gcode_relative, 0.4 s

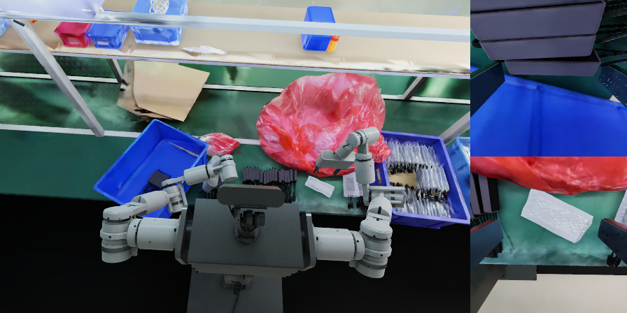R 424 -414 154, 5 2 -100, 1 -100 -2, 94. L 377 213 40, 3 41 -91, -100 6 0, 94. Camera -175 39 1275, 51 1 -86, 5 -100 2

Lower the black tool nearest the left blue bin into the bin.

T2 G91 G1 X0.8 Y1.9 Z-1.8 A0.1 B0.2 C-0.1 S59.5
